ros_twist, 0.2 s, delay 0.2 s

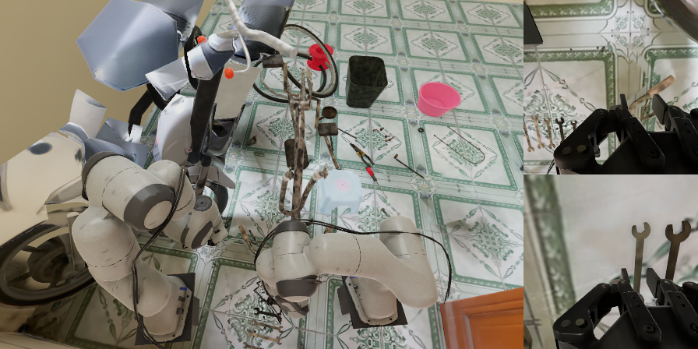R 25 -18 17, 0 1 -100, -96 28 0, 29. L 235 210 278, -1 0 -100, 96 -27 -1, 39. Camera -167 18 1434, 53 -2 -85, -7 -100 -2

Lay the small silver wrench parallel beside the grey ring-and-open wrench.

right_twist: {linear: {x: 0.027, y: -0.045, z: 0.238}, angular: {x: -0.18, y: 0.12, z: -0.08}}
right_gripper: {position: 0.030}
left_twist: {linear: {x: 0.000, y: 0.000, z: 0.000}, angular: {x: 0.00, y: 0.00, z: 0.00}}
left_gripper: {position: 0.038}
